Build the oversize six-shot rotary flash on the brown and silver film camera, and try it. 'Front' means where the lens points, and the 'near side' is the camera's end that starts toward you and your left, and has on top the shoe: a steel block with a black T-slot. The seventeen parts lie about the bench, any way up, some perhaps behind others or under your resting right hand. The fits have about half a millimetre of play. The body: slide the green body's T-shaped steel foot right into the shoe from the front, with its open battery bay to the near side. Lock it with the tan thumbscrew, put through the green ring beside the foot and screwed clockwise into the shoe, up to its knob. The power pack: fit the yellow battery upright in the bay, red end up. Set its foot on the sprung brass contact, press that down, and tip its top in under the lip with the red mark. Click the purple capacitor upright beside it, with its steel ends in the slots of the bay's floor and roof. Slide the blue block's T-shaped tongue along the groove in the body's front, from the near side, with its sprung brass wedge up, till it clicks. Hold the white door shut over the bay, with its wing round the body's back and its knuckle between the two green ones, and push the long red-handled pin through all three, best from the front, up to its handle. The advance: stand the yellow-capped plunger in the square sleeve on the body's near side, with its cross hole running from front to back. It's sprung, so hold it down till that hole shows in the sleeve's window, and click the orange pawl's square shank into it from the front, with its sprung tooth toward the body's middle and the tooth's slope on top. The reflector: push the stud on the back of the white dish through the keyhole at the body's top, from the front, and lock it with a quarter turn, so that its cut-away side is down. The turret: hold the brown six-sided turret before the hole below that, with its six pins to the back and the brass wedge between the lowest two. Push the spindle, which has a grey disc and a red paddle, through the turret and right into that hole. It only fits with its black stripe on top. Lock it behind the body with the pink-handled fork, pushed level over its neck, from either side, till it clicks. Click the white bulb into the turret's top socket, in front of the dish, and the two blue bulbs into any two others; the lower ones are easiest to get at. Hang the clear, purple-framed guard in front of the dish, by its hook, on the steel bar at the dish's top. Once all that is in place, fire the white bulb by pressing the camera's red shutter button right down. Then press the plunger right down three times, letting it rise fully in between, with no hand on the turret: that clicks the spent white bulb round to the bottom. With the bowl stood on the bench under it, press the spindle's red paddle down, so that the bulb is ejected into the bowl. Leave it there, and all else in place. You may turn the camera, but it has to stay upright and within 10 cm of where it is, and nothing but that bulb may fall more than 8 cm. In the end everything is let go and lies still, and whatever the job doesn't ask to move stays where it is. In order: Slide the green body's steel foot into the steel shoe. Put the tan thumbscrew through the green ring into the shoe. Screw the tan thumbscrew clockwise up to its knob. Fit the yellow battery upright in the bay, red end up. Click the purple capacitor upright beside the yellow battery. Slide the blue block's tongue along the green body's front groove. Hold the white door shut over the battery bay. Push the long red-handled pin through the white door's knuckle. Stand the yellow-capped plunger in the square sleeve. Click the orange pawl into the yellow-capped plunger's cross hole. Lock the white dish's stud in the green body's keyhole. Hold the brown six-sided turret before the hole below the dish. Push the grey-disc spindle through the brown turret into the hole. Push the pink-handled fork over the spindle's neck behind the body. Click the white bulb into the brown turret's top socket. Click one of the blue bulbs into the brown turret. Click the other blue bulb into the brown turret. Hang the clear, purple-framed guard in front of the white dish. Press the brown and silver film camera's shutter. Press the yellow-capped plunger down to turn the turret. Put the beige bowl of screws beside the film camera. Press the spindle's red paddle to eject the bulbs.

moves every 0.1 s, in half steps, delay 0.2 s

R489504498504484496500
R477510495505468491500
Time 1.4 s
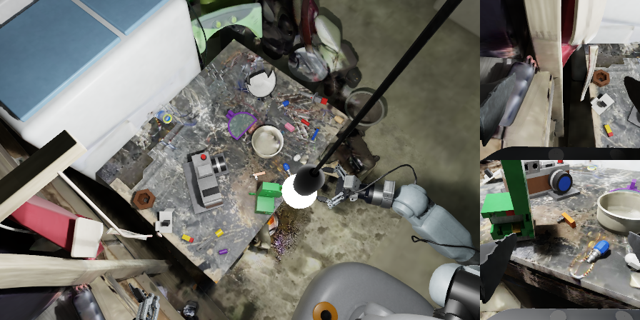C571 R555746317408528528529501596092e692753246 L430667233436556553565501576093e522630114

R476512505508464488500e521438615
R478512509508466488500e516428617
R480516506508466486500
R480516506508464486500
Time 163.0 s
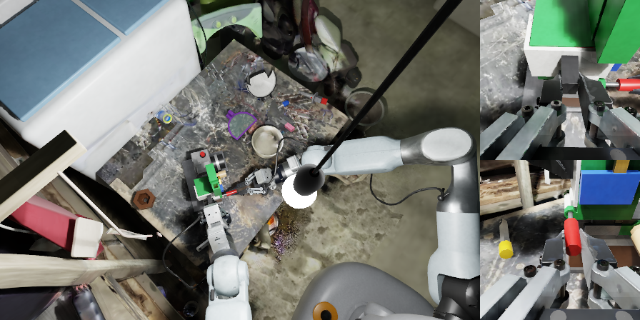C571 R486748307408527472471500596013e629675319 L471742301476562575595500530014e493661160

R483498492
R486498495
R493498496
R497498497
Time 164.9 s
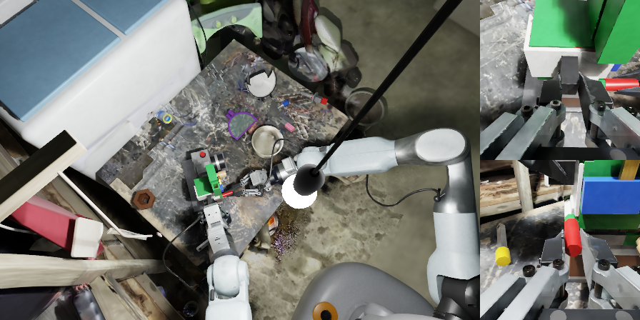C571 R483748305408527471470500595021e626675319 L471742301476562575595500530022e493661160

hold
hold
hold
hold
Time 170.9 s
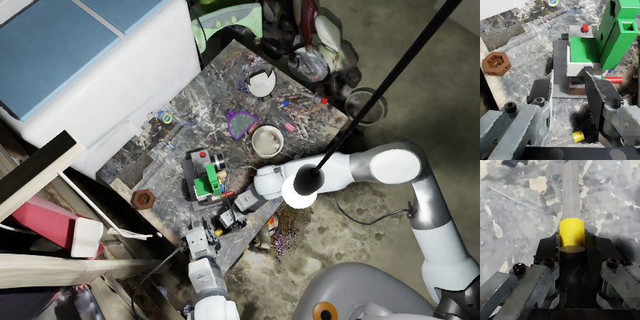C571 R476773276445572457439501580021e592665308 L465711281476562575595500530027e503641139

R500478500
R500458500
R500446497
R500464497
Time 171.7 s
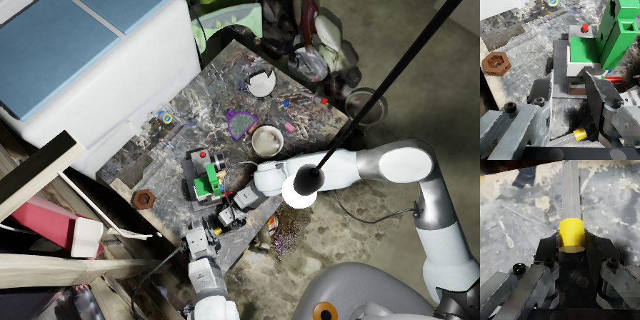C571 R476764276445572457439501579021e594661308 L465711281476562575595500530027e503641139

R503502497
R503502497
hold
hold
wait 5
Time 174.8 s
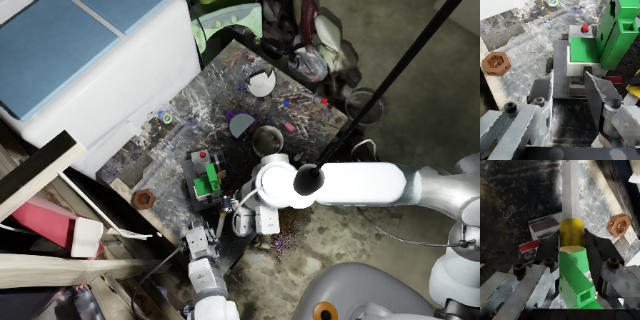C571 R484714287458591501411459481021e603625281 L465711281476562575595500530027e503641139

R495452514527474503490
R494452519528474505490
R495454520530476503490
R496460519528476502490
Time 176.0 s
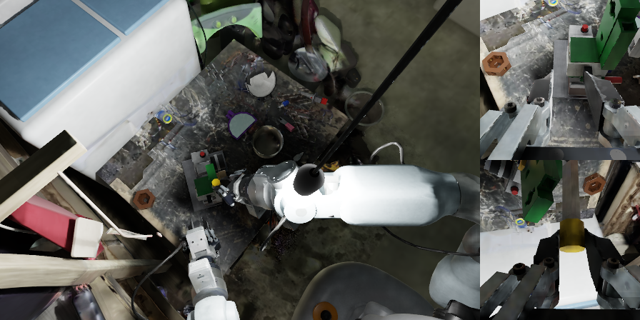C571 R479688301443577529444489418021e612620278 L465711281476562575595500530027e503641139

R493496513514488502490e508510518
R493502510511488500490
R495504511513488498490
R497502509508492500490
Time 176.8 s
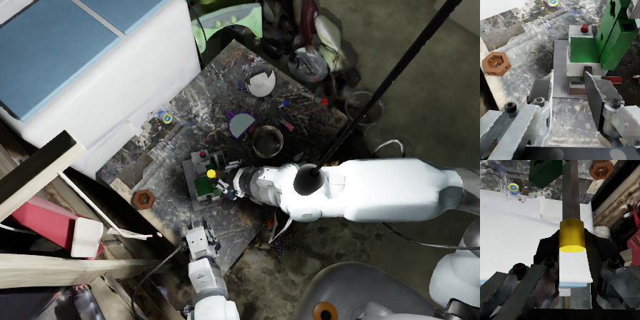C571 R477687305438572532454500411021e614622281 L465711281476562575595500530027e503641139

hold
R501506499
R503512497499502499490
R504516496497504500490
R501510499
R501506501
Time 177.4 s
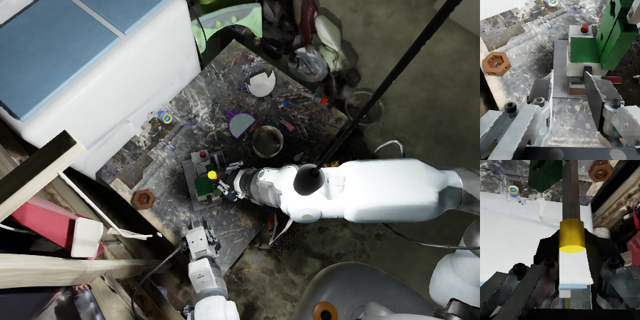C571 R478688304438572532453499412021e614622281 L465711281476562575595500530027e503641139

R500502503
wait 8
R501500501503502500490
R501502501
hold
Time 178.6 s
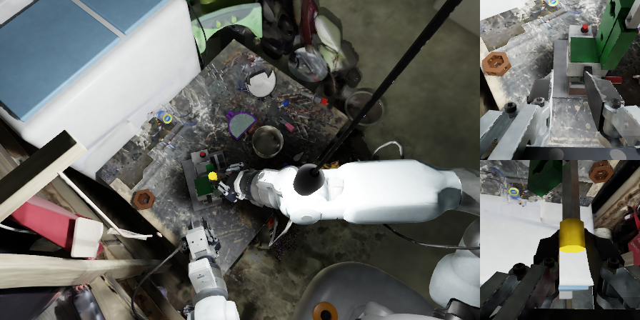C571 R478689304439572533452500412021e614622281 L465711281476562575595500530027e503641139

hold
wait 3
R500502500
R499506501499502501490
R500510503
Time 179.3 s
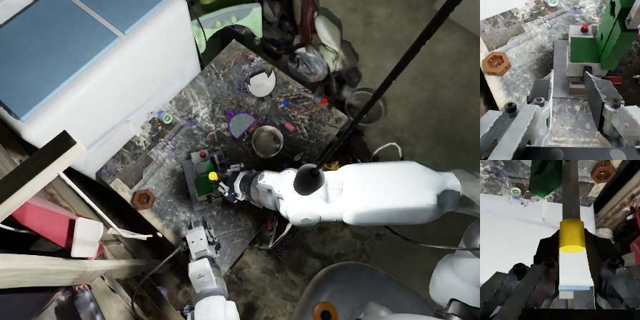C571 R478690304439572533452500412021e613621281 L465711281476562575595500530027e503641139

R501514501
R501512501
R500506500
R500504500
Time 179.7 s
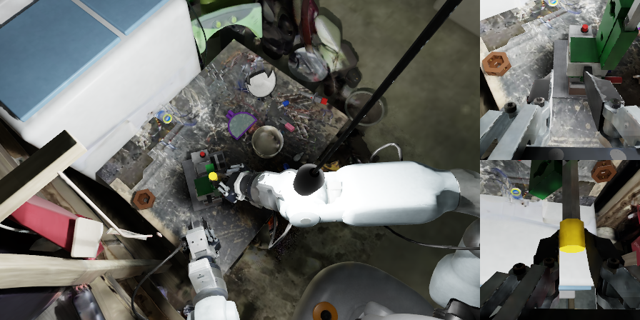C571 R478691304439571534451500413021e613622281 L465711281476562575595500530027e503641139

R500504500
R500504500
R500504500
R500504500
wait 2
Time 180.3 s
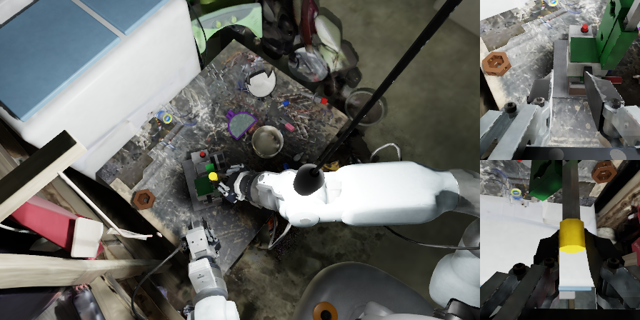C571 R478691304439571534451500413021e613622281 L465711281476562575595500530027e503641139

hold
R501514499
R501528499
R501534499
R501530499
R501524499
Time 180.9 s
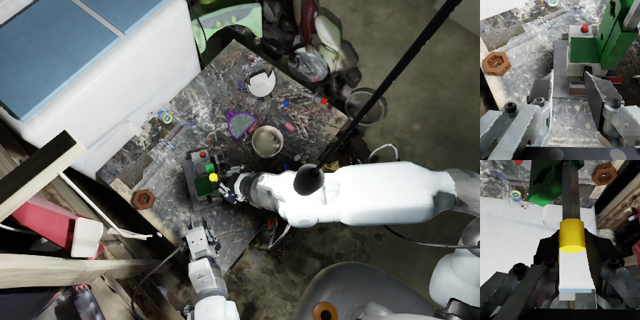C571 R478695304439571534451499413021e613622282 L465711281476562575595500530027e503641139

R501514499
R501512499
R500514500
R501518499
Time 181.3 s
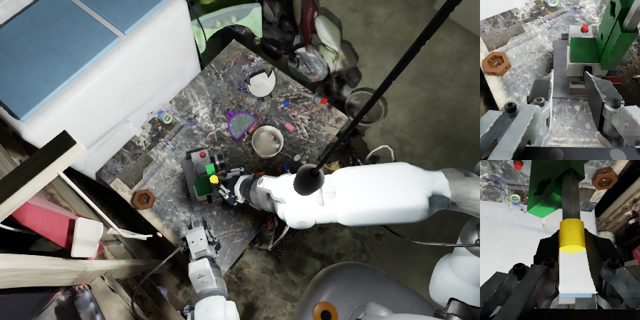C571 R478698304439571534451499413021e612623283 L465711281476562575595500530027e503641139

R501518499
R501514499
R501510499e497496492
R501504499e497494492
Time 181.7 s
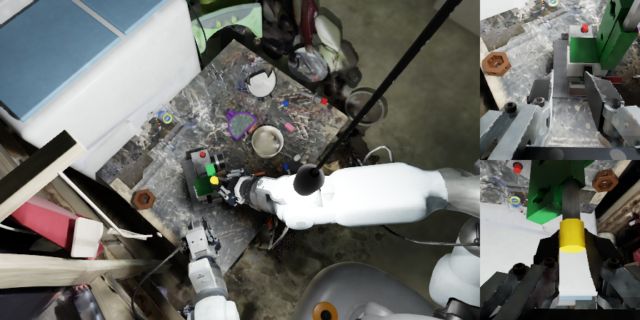C571 R478701304439571534451499413021e611623283 L465711281476562575595500530027e503641139

hold
hold
hold
hold
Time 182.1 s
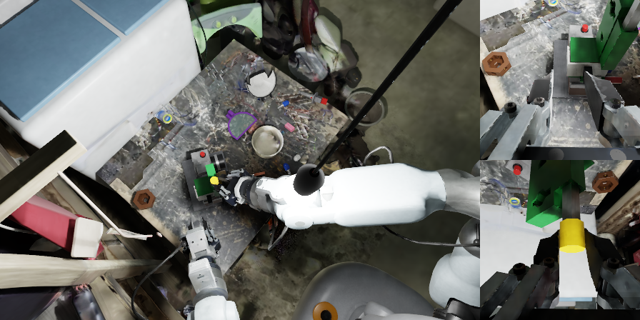C571 R478701304439571534451499413021e611623282 L465711281476562575595500530027e503641139

R500502500501500499515
R500502500501500499515
R500500500500500500513
R500498503500500500505
R499498501
hold
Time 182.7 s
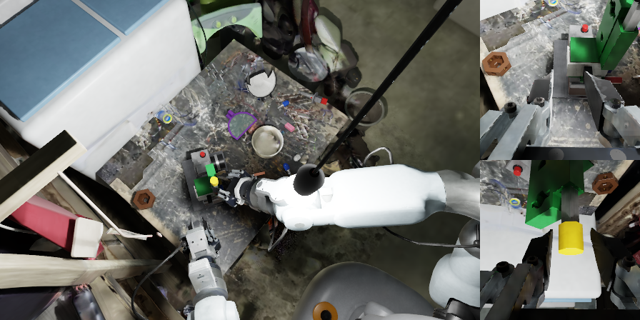C571 R478702304439572534452500412034e612622281 L465711281476562575595500530027e503641139

hold
R499498501
R499498501
R499498501
R499496501
R499496501
R499498501
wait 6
R514478494
R531460485
R545470493507496501500
R553494508511494500500
R556530522513492495488
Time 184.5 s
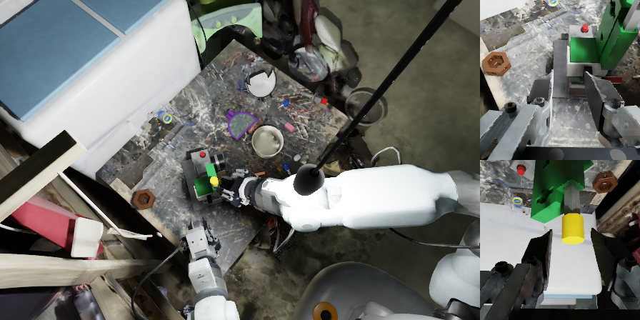C571 R482696303438570535452502412034e616622282 L465711281476562575595500530027e503641139

R552544529515490495488
R548552528514490494490
R545556525512488493500e526506510
R540558527512486493500e522506509
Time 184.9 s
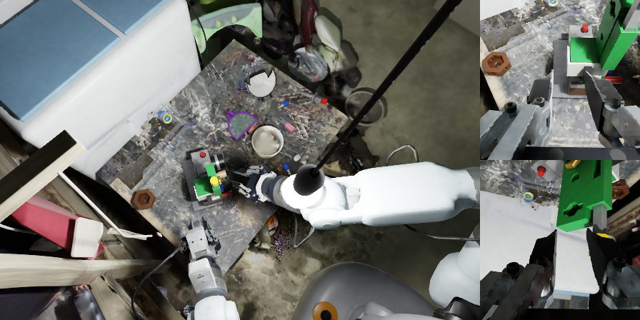C571 R492703309438568539458513410023e625622284 L465711281476562575595500530027e503641139

R542564528511486491500
R542566526508486488500
R539566523508486488500
R539570523507484487500
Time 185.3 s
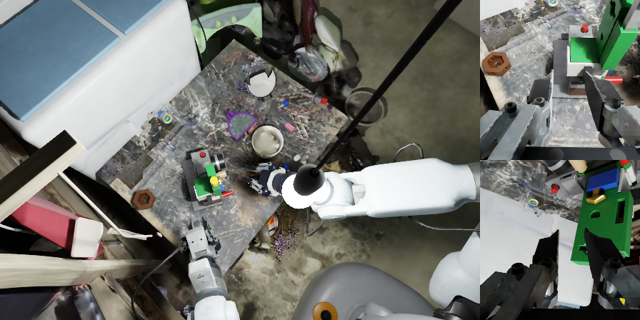C571 R499713315437568538469523408022e629625287 L465711281476562575595500530027e503641139

R537574519505484486500
R536572520504484484500
R536572517504484484500
R536572520504484484500
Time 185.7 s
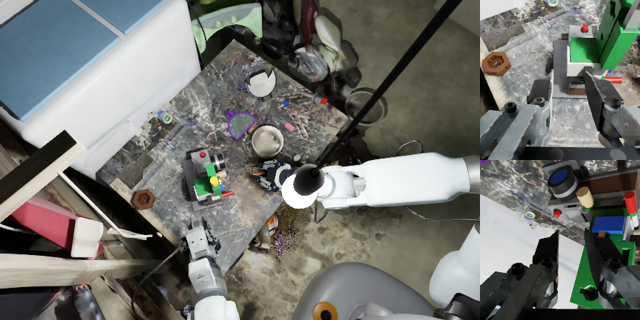C571 R505726320439571535483531406022e630628292 L465711281476562575595500530027e503641139

R536574517502484483500e489508509
R535572519499486483500e483506506
R520540516501492490500
R520540516501492490500
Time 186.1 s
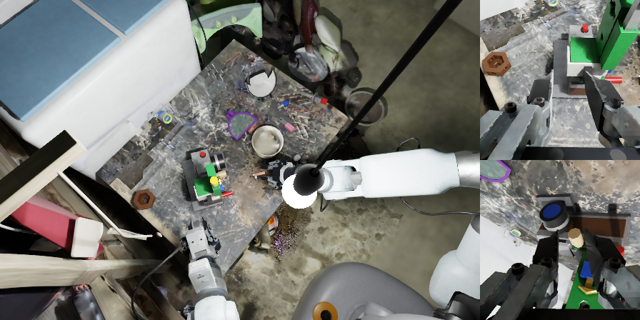C571 R512740323444577529498534406022e629631294 L465711281476562575595500530027e503641139

R525554515500486486500
R532566519498488484500
R520542514500492492500
R514532511500494492500
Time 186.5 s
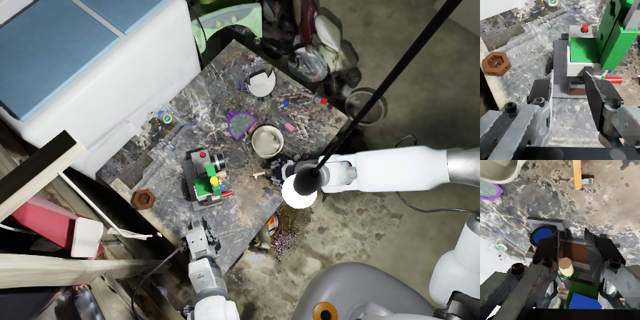C571 R517750326448582525508534406022e626632296 L465711281476562575595500530027e503641139

R513532509498494490500
R516532512500494492500
R513526509500494494500
R510522507498496496500
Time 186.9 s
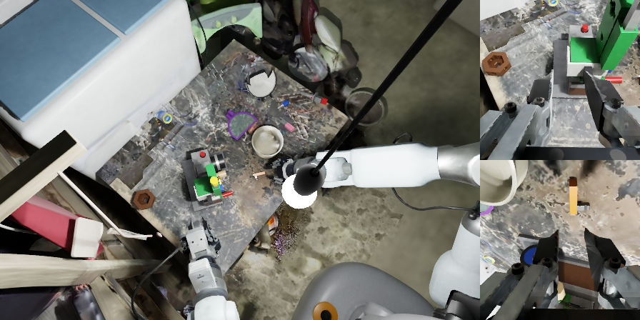C571 R519756328452585522515533407022e624634298 L465711281476562575595500530027e503641139

R507518507498498496500
R509516505498498496500e486498498
R507514504500496494500
R509514505
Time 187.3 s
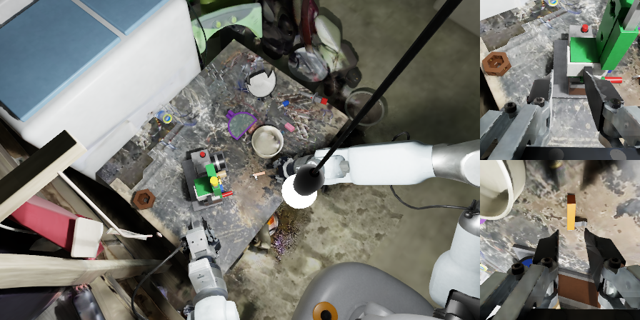C571 R521760329454586520518531407022e622635298 L465711281476562575595500530027e503641139

R506514505500498497500
R504510504
R503504503
hold
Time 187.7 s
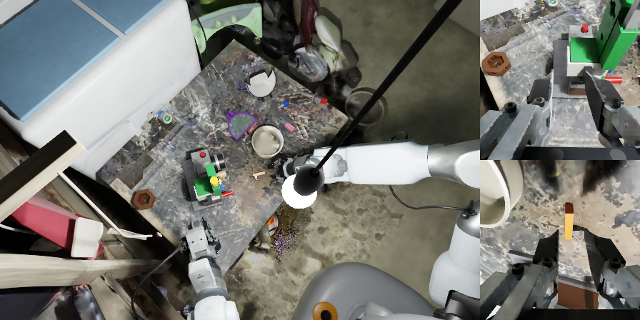C571 R522762329455587519521531407022e620635298 L465711281476562575595500530027e503641139

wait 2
R492520503
R482540508
R478550509
R476548511501502499500
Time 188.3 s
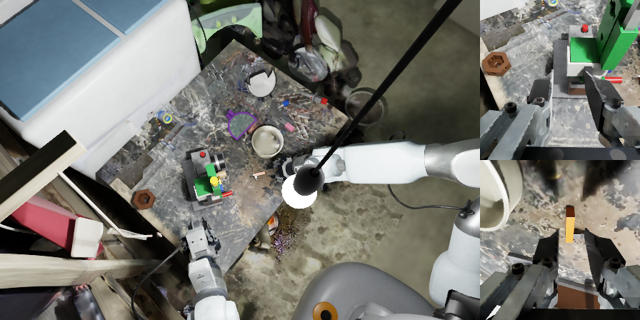C571 R521766330455587519521531407022e617637299 L465711281476562575595500530027e503641139

R485528508
R492514503
R492508503
R494506500
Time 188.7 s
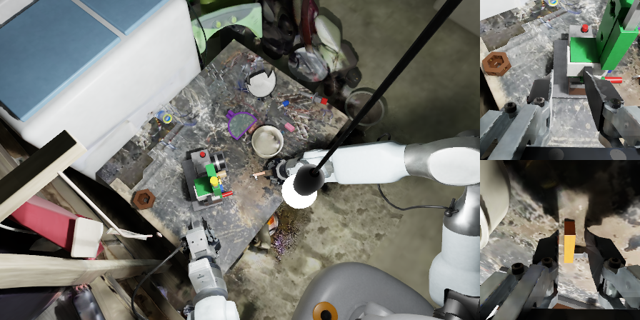C571 R518773332456588520520531407022e611641302 L465711281476562575595500530027e503641139

hold
R497500500500500500478
R497500500500500500478
R499500499500500500486
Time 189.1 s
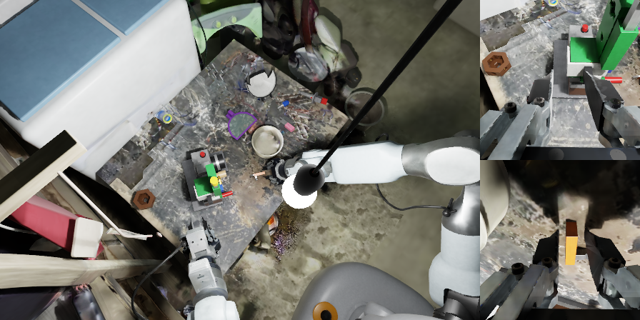C571 R517773332456588520520531407015e611641302 L465711281476562575595500530027e503641139

R499500499500500500492
R499500499500500500492
R499500499500500500492
R499488499
R499476499
R499456499
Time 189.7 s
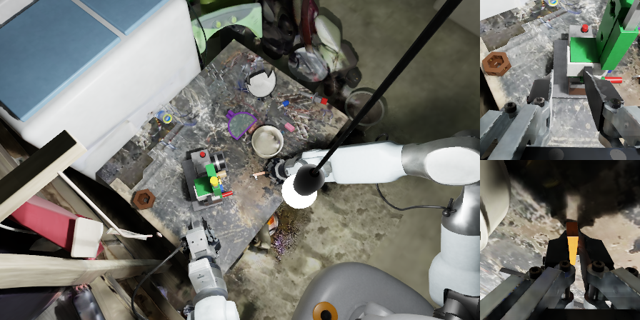C571 R517773332456588520520531407009e611641301 L465711281476562575595500530027e503641139

R501446499
R500462500
R500486500e500488489
hold
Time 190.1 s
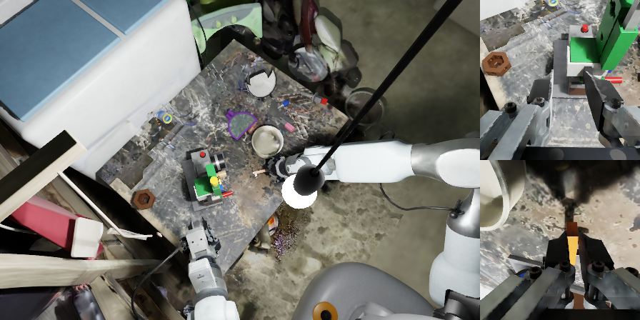C571 R516764332456587520520532407009e614638299 L465711281476562575595500530027e503641139

hold
hold
hold
hold
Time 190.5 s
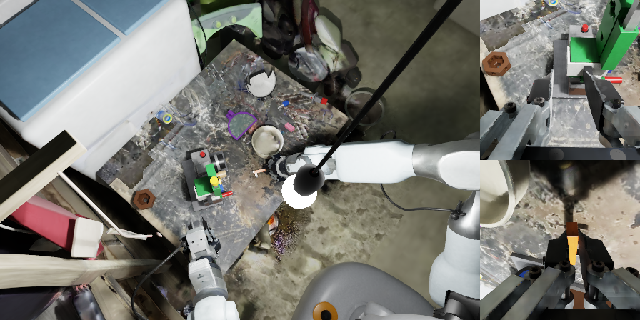C571 R517765332456588520520531407009e614637299 L465711281476562575595500530027e503641139

hold
R512506487497494500492
R523510478494490500492
R521510484496494499492
R512512493
R507514493499496501492
R507522493
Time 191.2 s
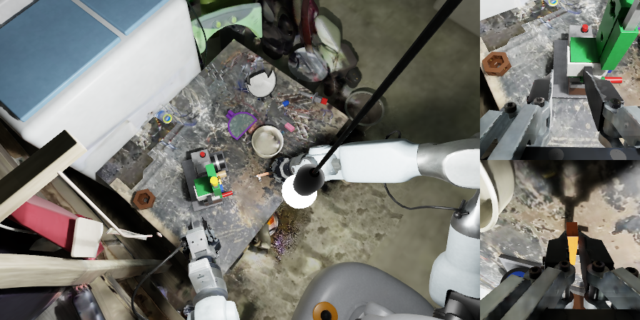C571 R520766329456588516524529407009e616637299 L465711281476562575595500530027e503641139

R508526497
R506522497
R503518500
R501518499
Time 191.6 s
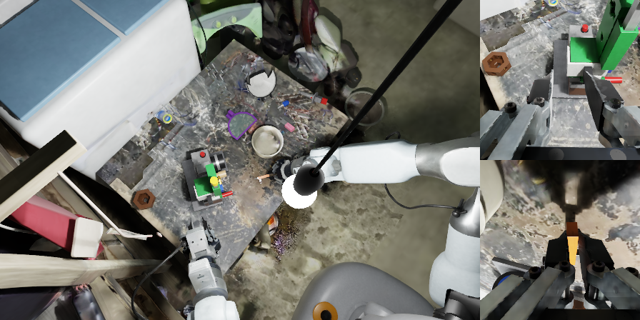C571 R521770328455588515525529408009e616638300 L465711281476562575595500530027e503641139

R500518500
R500516500
R499508501
hold
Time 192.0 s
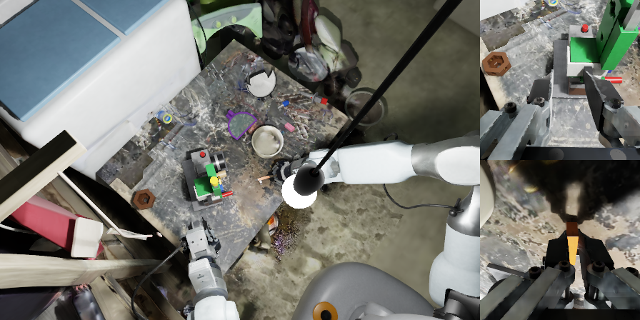C571 R521773328455588515526529408009e615639301 L465711281476562575595500530027e503641139

hold
hold
hold
hold
hold
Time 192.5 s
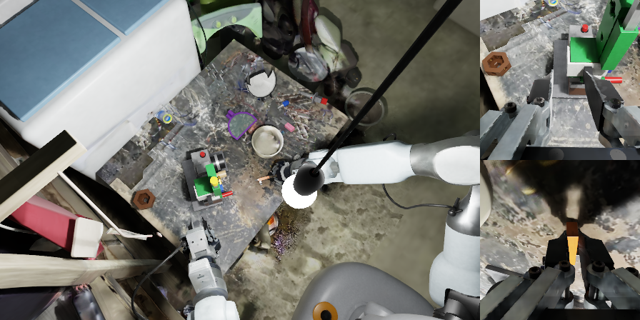C571 R521773328455588515526529408009e614640301 L465711281476562575595500530027e503641139

hold
R501502501500500500514
R500502503500500500513
R500500503500500500511
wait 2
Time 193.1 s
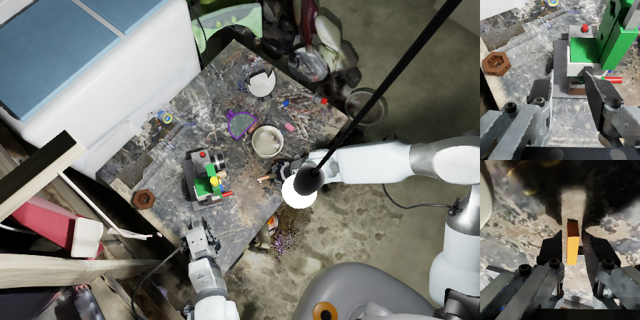C571 R521773328455588515525529408020e615640301 L465711281476562575595500530027e503641139

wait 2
R513476495
R525452491
R528452491498498511500
R525464491494494521500
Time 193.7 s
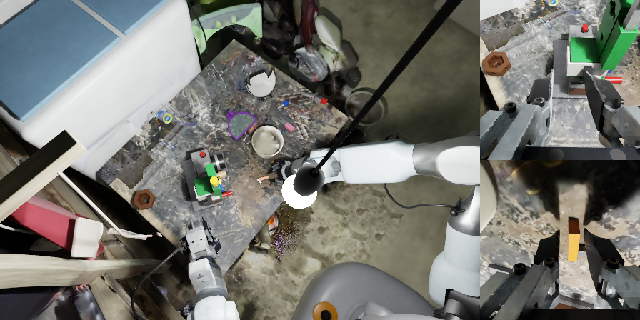C571 R523769328455588515525529408021e619639301 L465711281476562575595500530027e503641139

R522490494491492527500
R511498494488490533500
R511508497487490534500
R511508500488490533500
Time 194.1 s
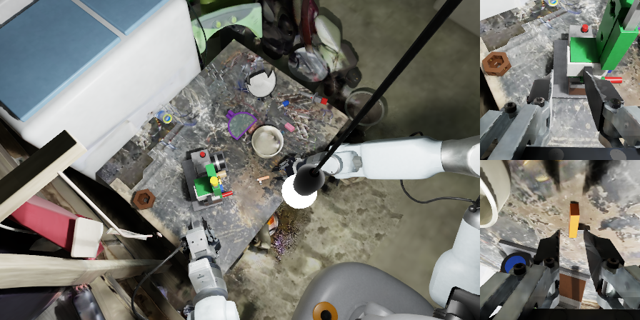C571 R526764327435575505526529408021e635643304 L465711281476562575595500530027e503641139

R509506503494496519500
R504502507
R497498500
hold
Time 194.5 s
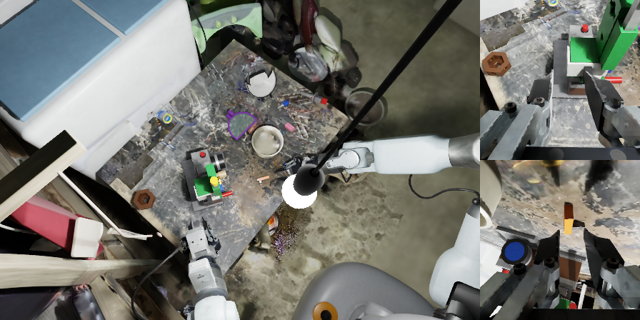C571 R527765327427568500526528408021e642649308 L465711281476562575595500530027e503641139

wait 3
R482514499
R466528498501498501500
R460538498
R462538500
R476524502
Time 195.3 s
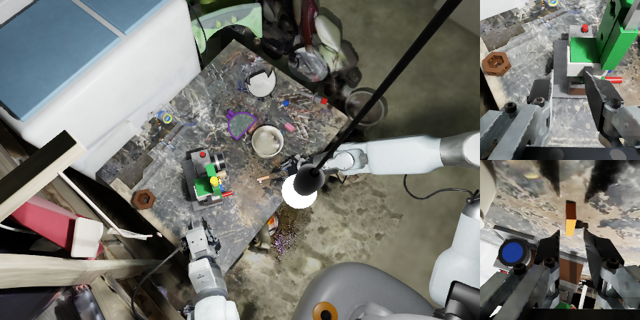C571 R521770327426567500526529408021e637652310 L465711281476562575595500530027e503641139

R487512502
R492508503
R494504500
hold
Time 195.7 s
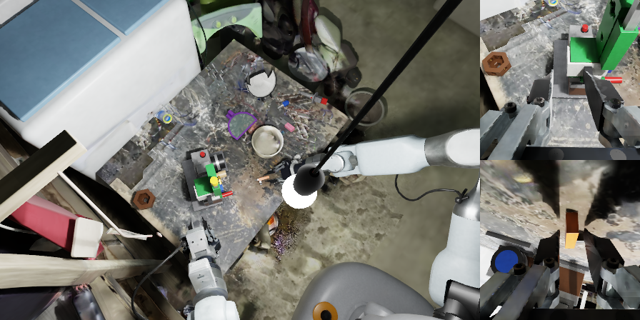C571 R518773326426567500526529408021e632654312 L465711281476562575595500530027e503641139

R500500503501500501480
R500500503501500501480
R500502500500500500486
R503504500500500500492
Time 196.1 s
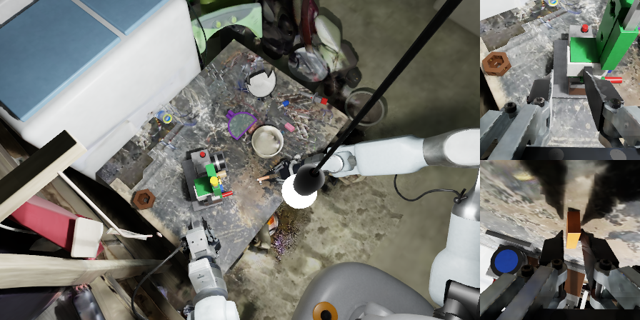C571 R517773327425567501526530408009e632654312 L465711281476562575595500530027e503641139

R503504500501500499492
R503504500501500499492
R501492499
R503480497
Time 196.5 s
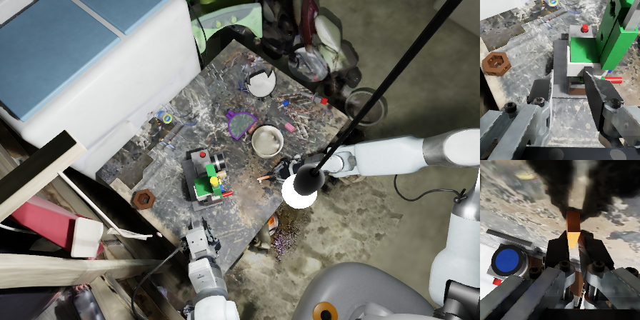C571 R517773327425566501526531409009e632654312 L465711281476562575595500530027e503641139

R501458499
R501446499
R500464500
R501488499
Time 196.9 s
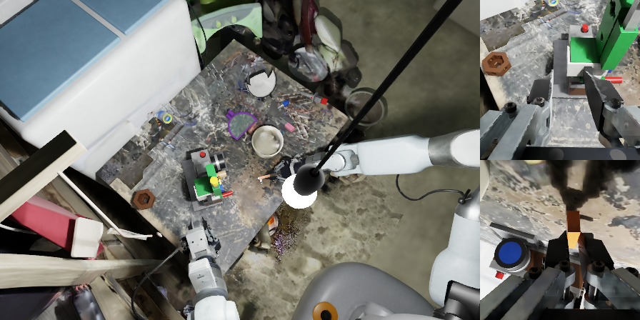C571 R517766327426567501526531409009e634651310 L465711281476562575595500530027e503641139

R506504497
R503502497
hold
hold
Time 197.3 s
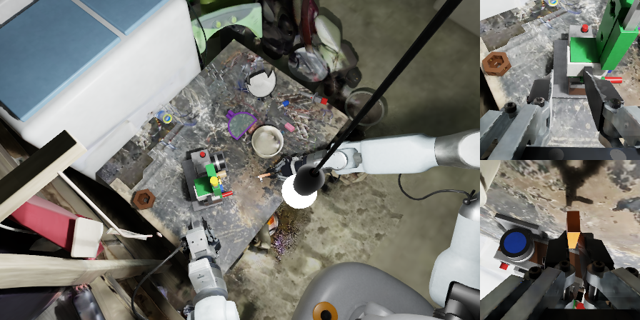C571 R517764327425567501526531409009e636650309 L465711281476562575595500530027e503641139

L507474512503514503473
L515450528507528507473
L511438535509534508481
L511446538506534508500
L510450539502534507500e507488545
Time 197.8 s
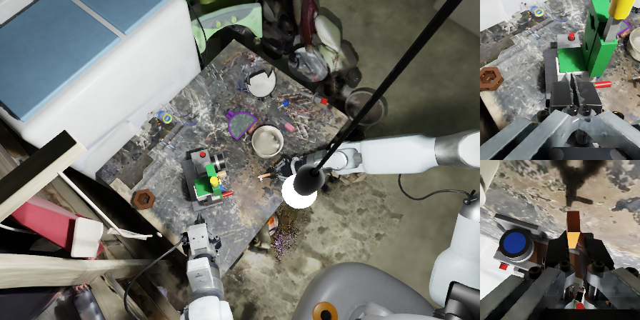C571 R517764327426567501526531409009e636650309 L470702286490558581599503510000e503640142

L513452542500534506500e510486556
L507458542497532506500
L507464545495532506500
L500480530497518503500
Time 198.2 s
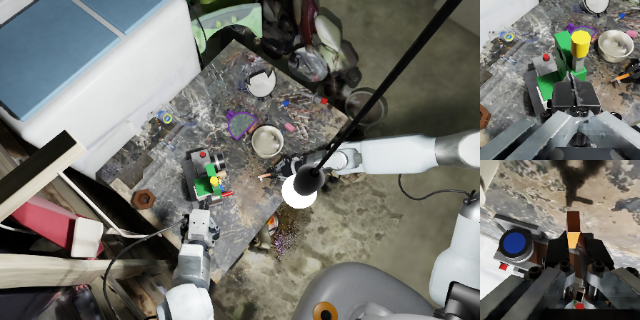C571 R517764327426567501526531409009e636650309 L474694294507559581599506486000e504640150

L498486528496512499500
L508496529490516496500
L510496536490516499500
L495494523496508499500
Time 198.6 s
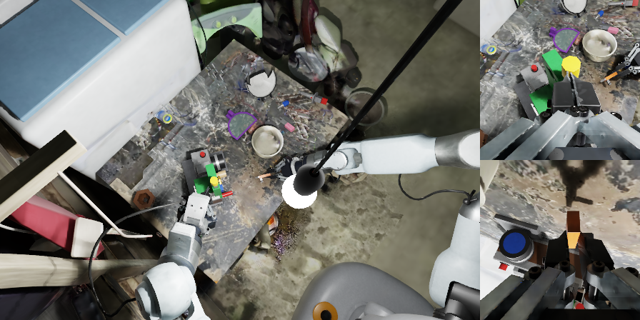C571 R517764327426567501526531409009e636650309 L478692300520563575596504471000e504642162

L491502513497504497500
L495514509496504499500
L500516508
L502514507497502497500
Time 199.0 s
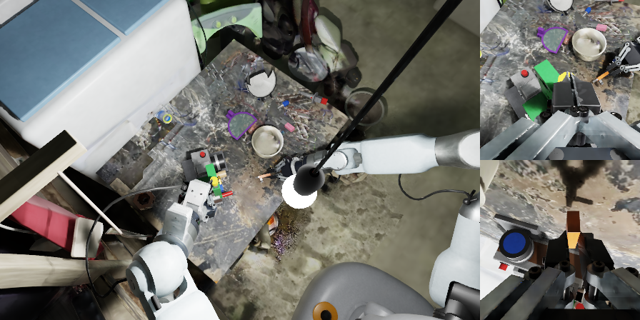C571 R517764327426567501526531409009e636650309 L478693304525565572594502465000e505644172

L502514507497504497500
L500516508
L499512507497502500500
L497506503
